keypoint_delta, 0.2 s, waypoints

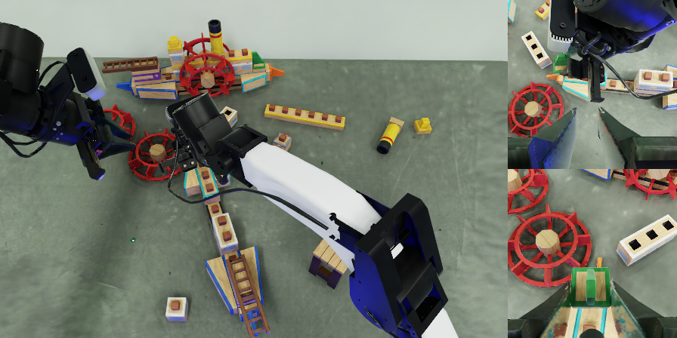R -107 593 482, -33 70 63, 88 -2 47, 31. L -189 454 377, 53 78 34, 45 9 -89, 17. Camera 708, 0 81 58, 100 0 0

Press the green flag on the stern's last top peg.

R493510495548499529496501494 L493494480499495522482496522
